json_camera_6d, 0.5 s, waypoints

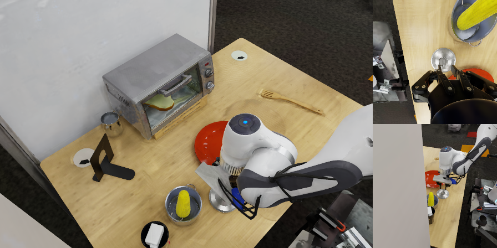R 135 211 879, 0 62 79, -67 -58 45, 38. Camera 902, 0 -62 -78
{"arm": {"position": [0.135, 0.211, 0.879], "rotation": [-0.739, 0.529, -0.418, -0.674, -0.583, 0.453], "gripper": 0.038}}

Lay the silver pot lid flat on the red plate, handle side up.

{"arm": {"position": [0.134, 0.244, 0.925], "rotation": [-0.710, 0.550, -0.439, -0.704, -0.557, 0.441], "gripper": 0.038}}
